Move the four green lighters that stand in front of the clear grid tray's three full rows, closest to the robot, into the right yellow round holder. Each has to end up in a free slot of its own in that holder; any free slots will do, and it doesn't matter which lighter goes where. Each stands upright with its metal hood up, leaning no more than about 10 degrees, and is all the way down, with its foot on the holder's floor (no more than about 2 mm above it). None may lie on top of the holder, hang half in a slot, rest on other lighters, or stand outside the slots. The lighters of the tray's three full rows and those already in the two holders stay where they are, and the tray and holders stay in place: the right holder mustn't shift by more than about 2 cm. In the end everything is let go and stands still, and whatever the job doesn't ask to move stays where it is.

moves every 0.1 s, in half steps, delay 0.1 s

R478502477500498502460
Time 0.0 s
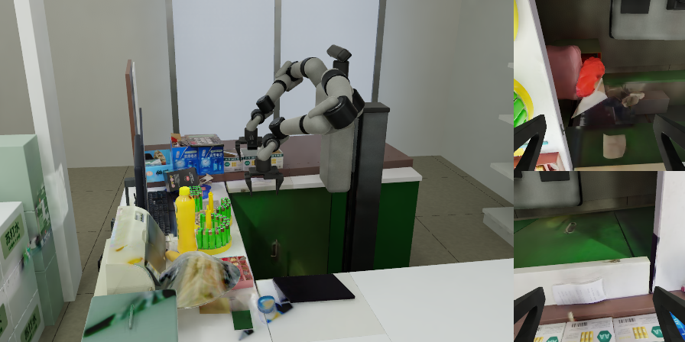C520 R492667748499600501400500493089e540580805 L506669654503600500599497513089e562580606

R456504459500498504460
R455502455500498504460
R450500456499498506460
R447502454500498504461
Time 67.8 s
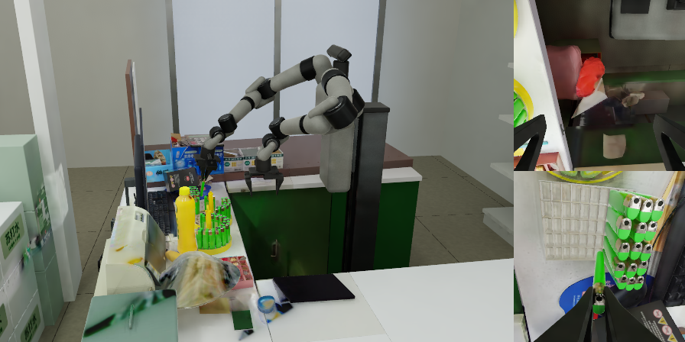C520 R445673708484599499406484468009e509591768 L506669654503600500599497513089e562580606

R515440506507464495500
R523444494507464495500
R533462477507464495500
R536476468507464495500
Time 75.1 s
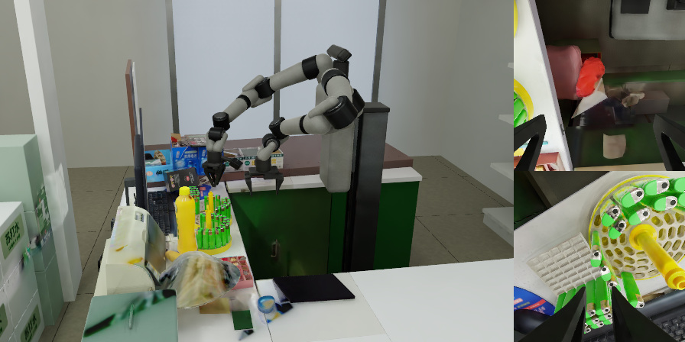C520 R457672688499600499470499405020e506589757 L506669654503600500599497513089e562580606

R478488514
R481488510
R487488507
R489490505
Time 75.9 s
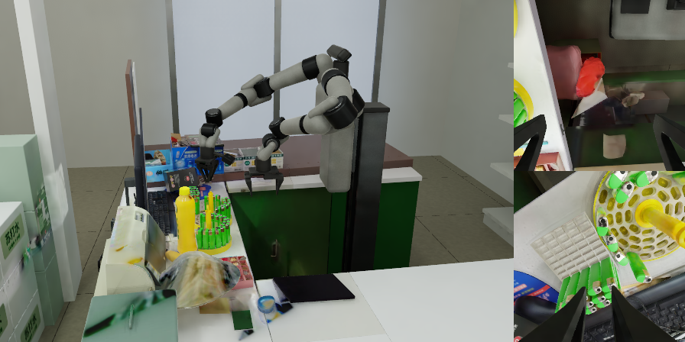C520 R451670691500600499469499405020e506589756 L506669654503600500599497513089e562580606

R494494503
R498494504
R500496502
R500496502
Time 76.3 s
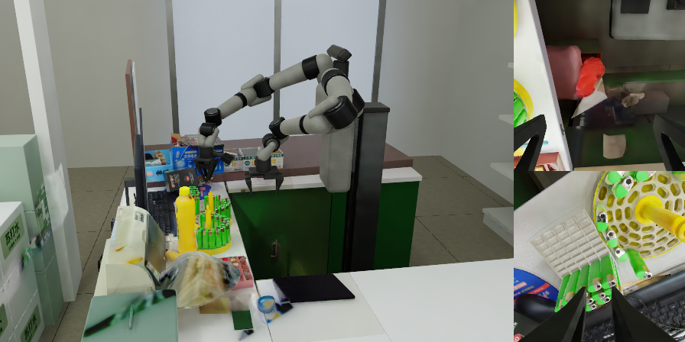C520 R450669691500600499468499405020e506589756 L506669654503600500599497513089e562580606

R500496502
R500496502
R498496500
hold
hold
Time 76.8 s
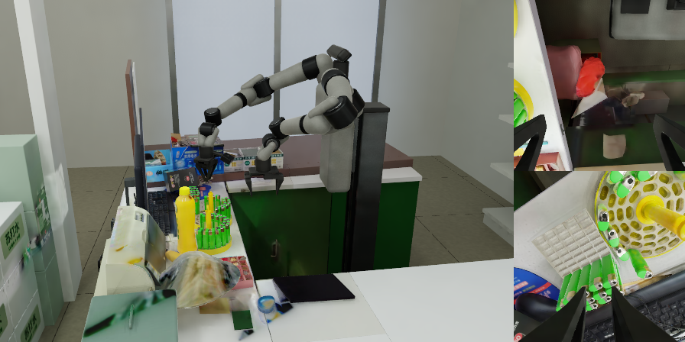C520 R450669692500600500468500405020e506588756 L506669654503600500599497513089e562580606

hold
hold
hold
hold
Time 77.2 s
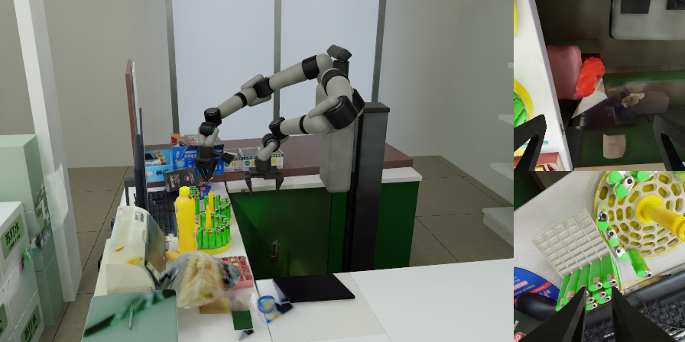C520 R450669692500600500469500405020e506588756 L506669654503600500599497513089e562580606

hold
hold
hold
hold
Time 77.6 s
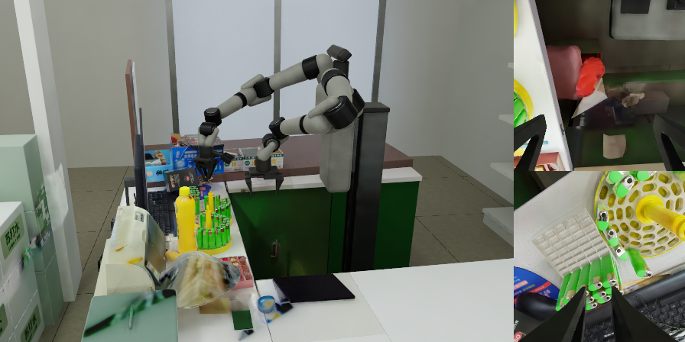C520 R450669692500600500469500405020e506588756 L506669654503600500599497513089e562580606

hold
hold
hold
hold
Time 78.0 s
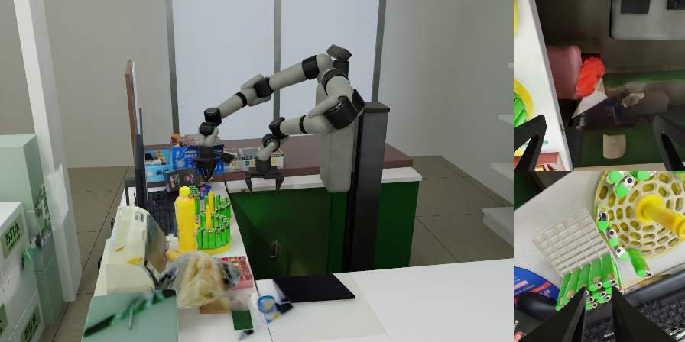C520 R450669692500600500469500405020e506588756 L506669654503600500599497513089e562580606

done
